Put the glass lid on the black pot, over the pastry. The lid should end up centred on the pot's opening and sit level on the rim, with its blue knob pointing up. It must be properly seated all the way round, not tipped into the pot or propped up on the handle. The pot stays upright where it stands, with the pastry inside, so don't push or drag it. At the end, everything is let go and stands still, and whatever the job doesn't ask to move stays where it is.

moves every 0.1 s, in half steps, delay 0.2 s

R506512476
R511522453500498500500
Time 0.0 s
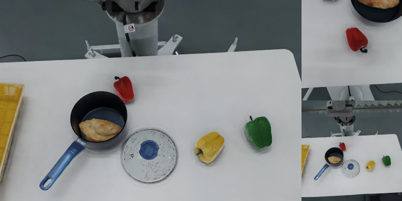C562 R481668413500600498400500501078e483585527

R522542414500494500500
R525550396503492500500
R529556386503490500500
R526556386501488499500
R526556388500486500500
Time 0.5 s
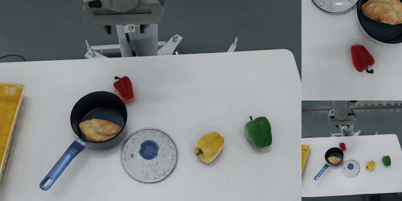C562 R486678394500600499400500495078e483581505

R525558393500486500500
R526562391501484501500
R525566393501484501500
R524570394501484501500
R524572397500484500500
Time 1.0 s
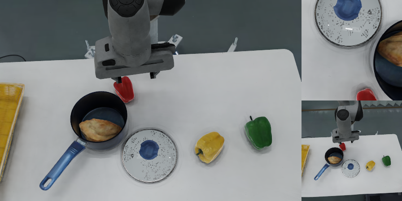C562 R492694366500600500402500482078e485584470

R523578404500486500500
R522584408500488500500
R517582426501490501500
R513574439501490501500
R508552461500494500500
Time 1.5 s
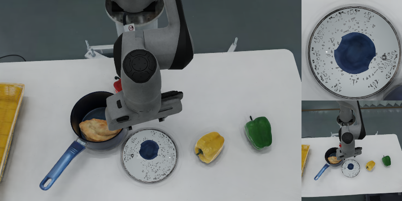C562 R498715344500600500405500470078e487598445

R507536474500496500500
R504516490
R501504496
hold
hold
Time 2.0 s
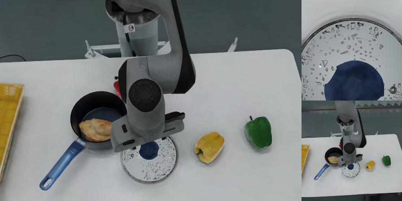C562 R499724338500600500406500467078e488608435

hold
R500524492
R501548482
R501562482
R500556489
R500534497
R500528497
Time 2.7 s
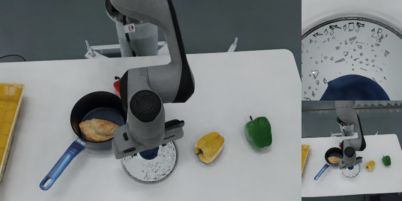C562 R499734336500600501406500466078e488613431

R500520497
R500510497
hold
hold
hold
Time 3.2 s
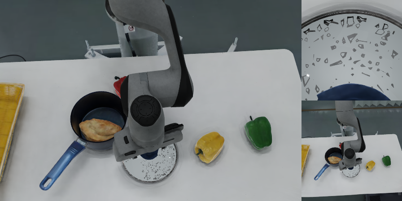C562 R499737336500600500406500466078e488615429

hold
R500500500500500500460
R500500500500500500460
R500500500500500500460
R501500499500500500460
R501500499500500500460
R501500499500500500460
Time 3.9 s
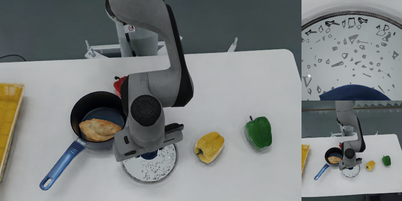C562 R499737336500600501406500466061e488615429

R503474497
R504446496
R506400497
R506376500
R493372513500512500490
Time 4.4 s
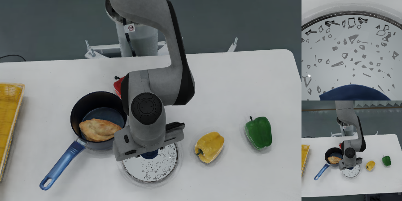C562 R500728334500600500406500466061e488611433

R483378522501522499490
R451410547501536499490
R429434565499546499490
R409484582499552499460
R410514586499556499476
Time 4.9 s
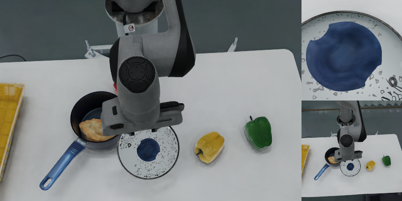C562 R491700342500600501400500492024e486597446

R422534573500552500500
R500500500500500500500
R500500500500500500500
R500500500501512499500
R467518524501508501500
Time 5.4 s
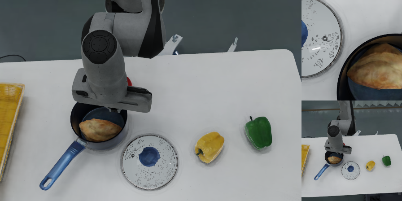C562 R481701351500600500402500519000e483590455

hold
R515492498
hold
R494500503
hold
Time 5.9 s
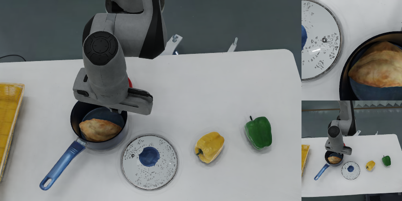C562 R477703354499600501403499523000e483590455

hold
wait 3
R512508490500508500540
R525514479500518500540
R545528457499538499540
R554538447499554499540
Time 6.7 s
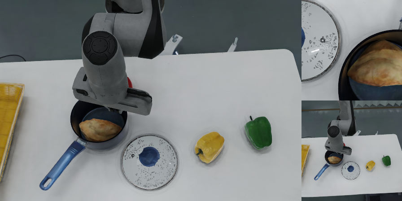C562 R479704353499600501404499528029e484592453

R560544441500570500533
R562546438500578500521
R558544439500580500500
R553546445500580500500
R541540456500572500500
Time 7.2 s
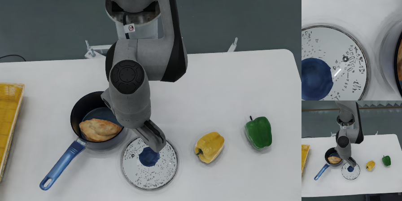C562 R494715339501600500441500581077e491601442

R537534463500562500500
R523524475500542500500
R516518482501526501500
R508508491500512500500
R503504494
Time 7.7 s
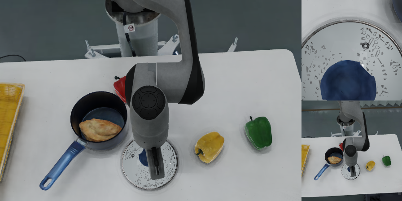C562 R502722332500600500486500599077e497610434

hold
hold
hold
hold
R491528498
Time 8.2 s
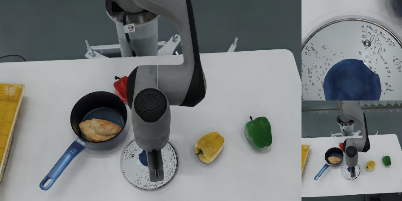C562 R502723331500600500487501599077e498612433

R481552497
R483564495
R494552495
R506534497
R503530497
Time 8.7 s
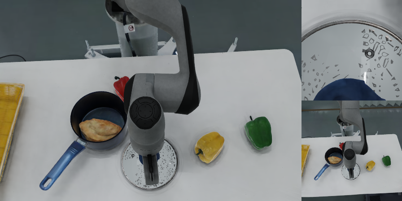C562 R499734331500600500487500599077e498616430

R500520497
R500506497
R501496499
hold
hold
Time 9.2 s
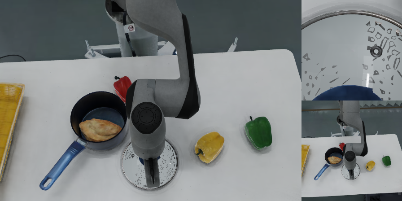C562 R500738331500600499487501599077e498619428

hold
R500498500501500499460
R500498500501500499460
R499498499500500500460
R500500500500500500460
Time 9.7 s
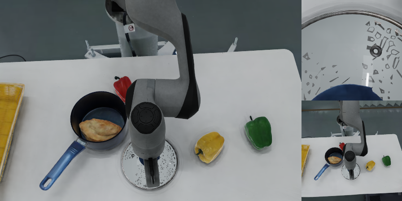C562 R500738331501600500487500599061e498619428

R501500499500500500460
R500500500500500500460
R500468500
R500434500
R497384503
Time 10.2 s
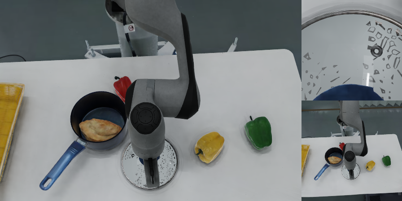C562 R500737331501600500487500599061e498617430

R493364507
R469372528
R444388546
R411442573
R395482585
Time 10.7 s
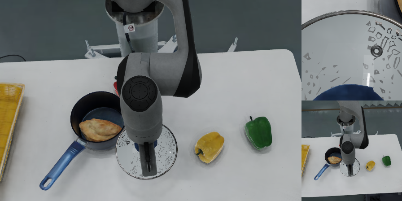C562 R494706334501600500487500599061e494603441

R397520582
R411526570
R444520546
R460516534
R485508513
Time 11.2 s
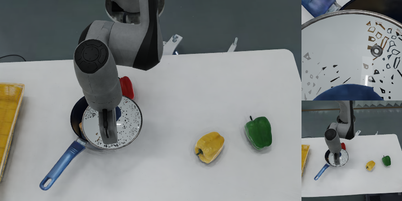C562 R471707353501600500487500599061e487593451

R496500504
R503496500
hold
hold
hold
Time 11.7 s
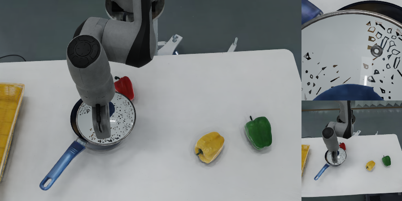C562 R469708355501600500487500599061e485592453

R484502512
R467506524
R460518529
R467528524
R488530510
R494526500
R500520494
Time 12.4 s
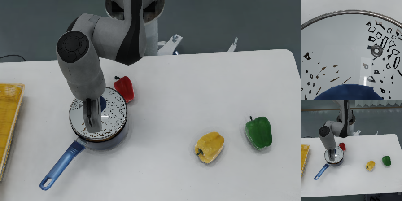C562 R462712361501600500487500599061e484592453

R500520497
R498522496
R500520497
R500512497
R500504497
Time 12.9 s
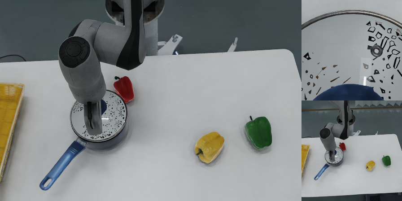C562 R462717360501600500487500599061e484593450

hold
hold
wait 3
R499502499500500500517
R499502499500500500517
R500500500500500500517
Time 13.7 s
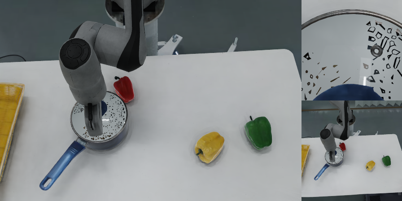C562 R462717360501600500487500599061e484594450

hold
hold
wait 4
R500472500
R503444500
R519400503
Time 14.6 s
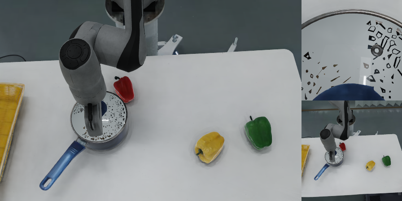C562 R462717360501600500487500599078e484592452

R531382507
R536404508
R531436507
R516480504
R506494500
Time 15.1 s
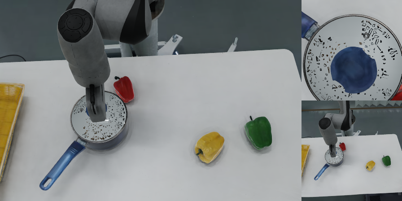C562 R468693361501600500487501599078e483586464

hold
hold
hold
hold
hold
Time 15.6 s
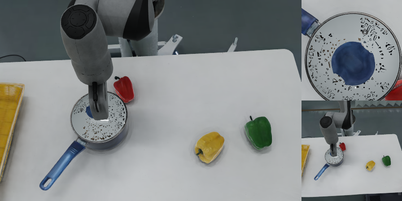C562 R469693361501600500487500599078e483585465

hold
hold
hold
hold
hold
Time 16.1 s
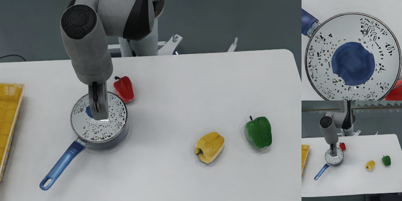C562 R469692361501600500487500599078e483585465

hold
hold
hold
hold
hold
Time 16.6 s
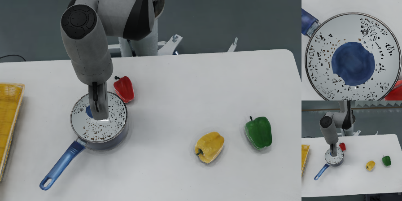C562 R469692361501600500487500599078e483585465

done
